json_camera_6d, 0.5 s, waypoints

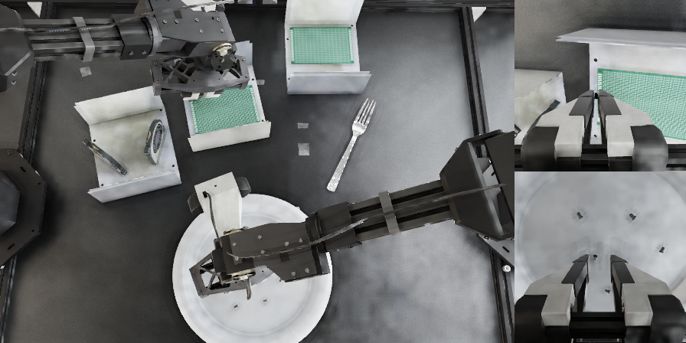R -18 154 748, 2 28 96, 93 -36 8, 20. L -114 -135 817, -28 24 93, 94 -12 32, 3. Camera 788, 1 -29 -96
{"right": {"position": [-0.018, 0.154, 0.748], "rotation": [-0.373, -0.889, 0.266, 0.928, -0.364, 0.085], "gripper": 0.020}, "left": {"position": [-0.114, -0.135, 0.817], "rotation": [-0.191, -0.963, 0.190, 0.941, -0.124, 0.316], "gripper": 0.003}}

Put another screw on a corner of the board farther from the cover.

{"right": {"position": [-0.020, 0.155, 0.733], "rotation": [-0.381, -0.889, 0.256, 0.925, -0.365, 0.110], "gripper": 0.019}, "left": {"position": [-0.114, -0.141, 0.814], "rotation": [-0.209, -0.961, 0.178, 0.940, -0.147, 0.309], "gripper": 0.000}}
